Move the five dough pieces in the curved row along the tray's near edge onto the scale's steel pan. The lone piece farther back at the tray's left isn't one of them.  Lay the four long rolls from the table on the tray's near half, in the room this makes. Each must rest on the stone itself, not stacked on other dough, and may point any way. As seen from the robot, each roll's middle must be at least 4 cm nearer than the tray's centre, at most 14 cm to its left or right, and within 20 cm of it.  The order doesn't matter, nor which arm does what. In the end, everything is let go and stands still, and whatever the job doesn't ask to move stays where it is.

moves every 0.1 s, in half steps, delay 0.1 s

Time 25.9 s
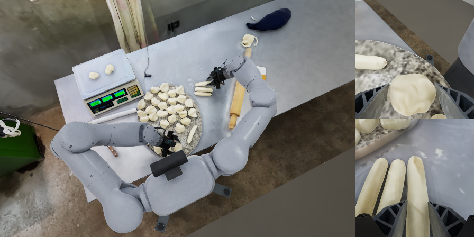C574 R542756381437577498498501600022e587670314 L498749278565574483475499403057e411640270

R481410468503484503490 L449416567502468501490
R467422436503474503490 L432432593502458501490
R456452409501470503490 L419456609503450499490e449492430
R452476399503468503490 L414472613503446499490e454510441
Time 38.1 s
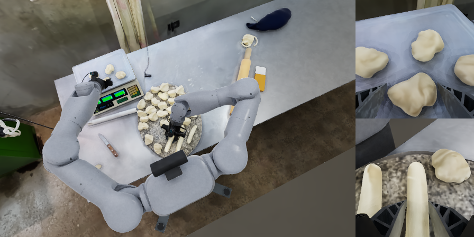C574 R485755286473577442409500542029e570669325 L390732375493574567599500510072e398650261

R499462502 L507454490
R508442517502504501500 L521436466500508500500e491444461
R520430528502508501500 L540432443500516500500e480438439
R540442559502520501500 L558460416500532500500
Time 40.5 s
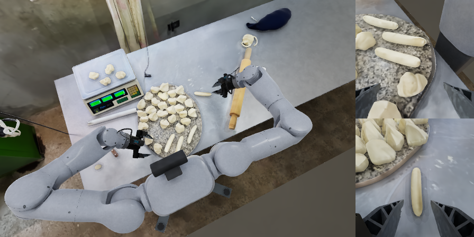C574 R548741363436576509514500599034e608666287 L462738278566575494491500400081e386643230

hold
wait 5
R472522503500498500500 L513512499500502500500
R447544508500494500500 L528524497500506500500
R440564503498492499500 L539542491498512499500
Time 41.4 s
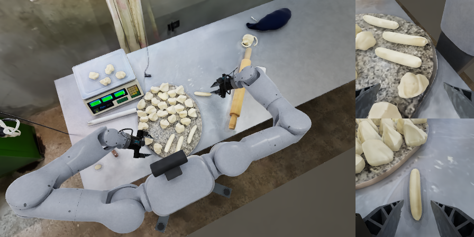C574 R545744364436576509514499599034e607666290 L463740278566575494490501400081e387643232

R449572502499492497500 L541554491498514499500
R473564497499494497500 L527558494497510501500
R491550496 L513554495
R501534498 L505542498
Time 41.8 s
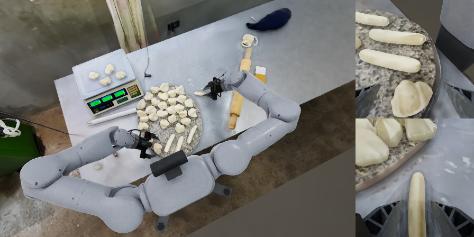C574 R537756365436576507510499600034e602666299 L470750277566574489483501401081e389647243

R503522499 L501532498
R502510501 L500516500
L500506500e506494511
Le507492509
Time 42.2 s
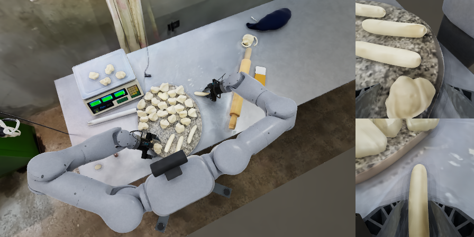C574 R537760364436577506510500600034e600667301 L470755277566574489483500401081e389650247

hold
hold
hold
hold
R500500500500500500476 L500500500500500500460
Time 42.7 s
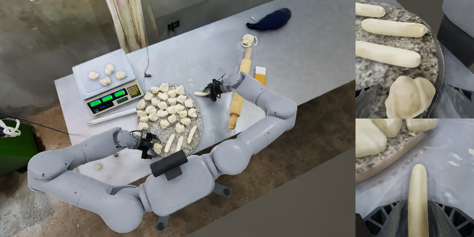C574 R537760365436577506510500600034e600667301 L470755277566574489483500401081e390649248

R500498500500500500476 L500498500500500500460
R500498500500500500487 L500498500500500500472
R500500500500500500490 L500500500500500500482e504494506
R500500500500500500490 L501500498500500500483e504494506
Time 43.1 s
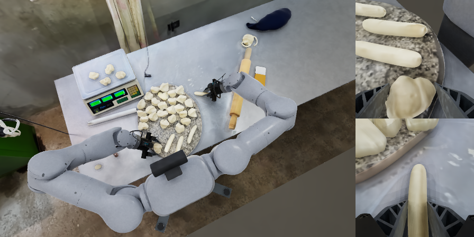C574 R537760365436577507510500600020e600666301 L470755277566574489483500401057e390649248

R500500500500500500491 L498500499500502500483
R500480500 L497476501
R500462500 L496454505
R497434503 L483426519502490501490
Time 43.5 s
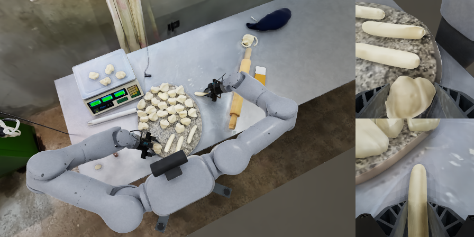C574 R537758364437577506509500600020e601666300 L470752277566574488482499402057e390647246

R495418502502498501490 L470410529502482501490
R472414479501488503490 L443418556503470499490
R453418458503478503490 L420432575503460499490
R434450435503472503490 L403456589504452502490
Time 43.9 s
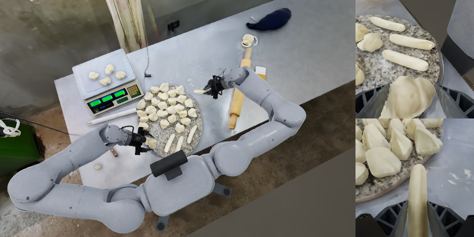C574 R534744360437577501503501600020e604665295 L462737284567574498498499400057e388640234

R424478424502470501490 L399470594504450502490
R422494414500468500490 L396478590502448501490e489520460
R419492415501466503490 L396480590502446501490e488522467
R419496415502464501490 L398478591501444498490
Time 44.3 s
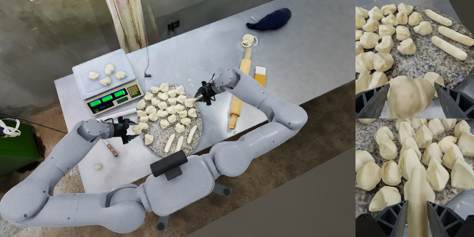C574 R519739344437577488482500598020e604665295 L441730303562575522534500406057e386641224

R420498413500462500490 L398478591503442499490
R420498411498462499490 L396480590502442501490
R420500411500462500490 L398480587500442500490
R421500410500462500490 L397480588501444503490
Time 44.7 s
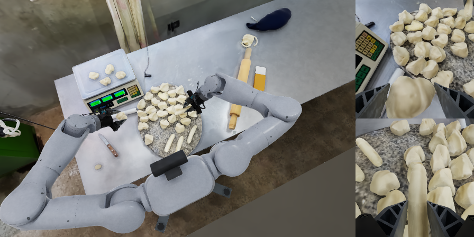C574 R503739327442577473457500590020e599664302 L420726321548574547570499429057e385643222

R422500408500462500490 L399480587501444503490
R421498410500462500490 L399480587502446501490e501506533
R419498409500462500490 L399480587502448501490e503508543
R419500409500464500490 L399484587499448502490
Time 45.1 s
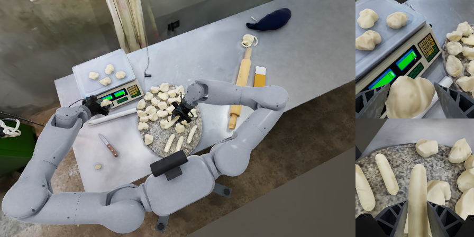C574 R488738310451577459436500577020e588662314 L399722339525574562593500463057e386644228

R420500407498466499490 L401488588499452502490
R433526419498470499490 L403500589501456503490
R442552432500472500490 L401512588501458503490
R466568457500484500490 L422536569499470502490
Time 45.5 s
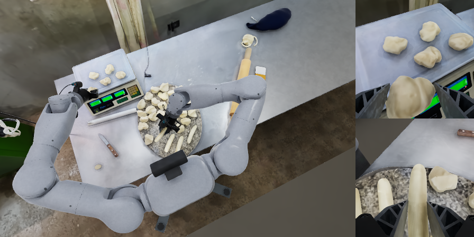C574 R473741294461577449421500561020e571663324 L378720357502574567600499498057e388646241

R486572477498494499490 L443554552499480502490
R498558490 L471556527499490502490
R501542494 L491548511
R499520497 L498524506
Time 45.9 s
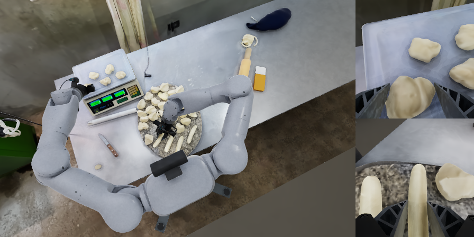C574 R470754290463577447418500557020e562668328 L368730365493574567599500510057e392652252

R501508498 L498506504
L498496504
hold
hold
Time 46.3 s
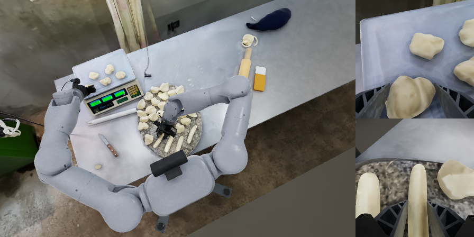C574 R470755290463577447418500557020e562669328 L368732366493574567599500510057e392653253

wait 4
R500500500500500500515 L500500500500500500526
R500498500500500500515 L500500500500500500526
R500478500500500500511 L500478500500500500519
R500458500 L501458498
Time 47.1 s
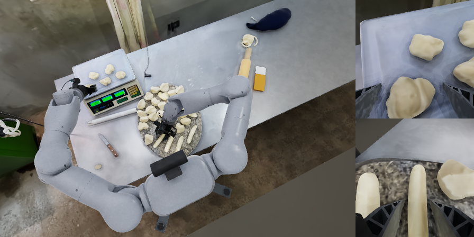C574 R470755290464576447418501557033e562669327 L368731366493574567599500510079e392652253

R508432517 L503432484e498452475
R517416531 L501420468e493444456
R528422556 L500424444
R538434569 L504434425
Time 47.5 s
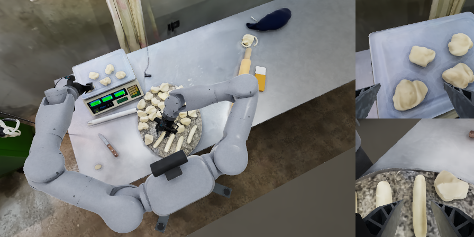C574 R473742293464576446417501556034e567664326 L369718361493574567599500510081e391645247

R535452565 L507454429
R529464554 L507466444
R515482530 L505486467
R503492512 L500496489
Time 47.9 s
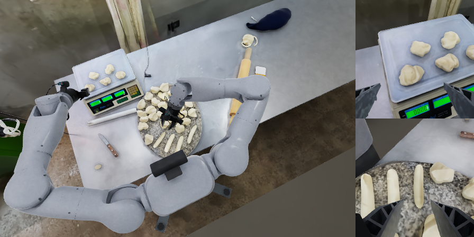C574 R480734303464577447418501557034e574660323 L370709349493574567599500510081e388640233

L500502496
L499504497
L499504497
L499504497
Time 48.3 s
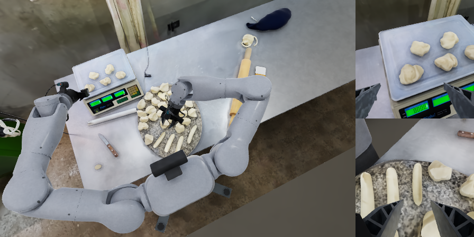C574 R480733304463577447418500557034e575659322 L370709349493574567599500510081e387640232

hold
hold
hold
hold
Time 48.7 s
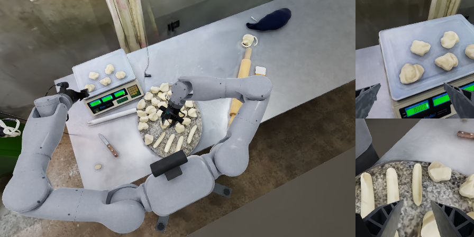C574 R480733304463577447418500557034e575659322 L370709349493574567599500510081e387640232

hold
hold
hold
hold
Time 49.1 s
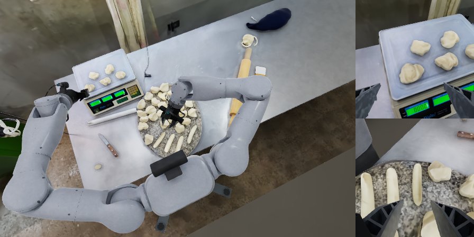C574 R480733304463577447418500557034e575659322 L370709349493574567599500510081e387640232

done
